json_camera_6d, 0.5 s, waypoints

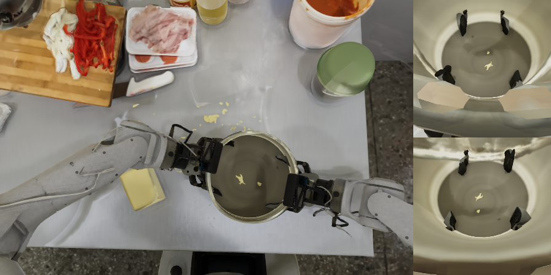R 156 106 783, -85 -14 51, 23 -97 11, 117. L 53 79 793, 91 25 34, -23 97 -10, 117. Camera 855, -7 -13 -99
{"right": {"position": [0.156, 0.106, 0.783], "rotation": [-0.475, -0.213, -0.854, 0.227, -0.967, 0.115], "gripper": 0.117}, "left": {"position": [0.053, 0.079, 0.793], "rotation": [0.356, -0.016, -0.934, -0.226, 0.969, -0.102], "gripper": 0.117}}

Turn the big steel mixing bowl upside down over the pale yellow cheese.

{"right": {"position": [0.150, 0.104, 0.784], "rotation": [-0.475, -0.216, -0.853, 0.219, -0.968, 0.123], "gripper": 0.116}, "left": {"position": [0.060, 0.082, 0.792], "rotation": [0.352, -0.033, -0.935, -0.218, 0.969, -0.117], "gripper": 0.116}}
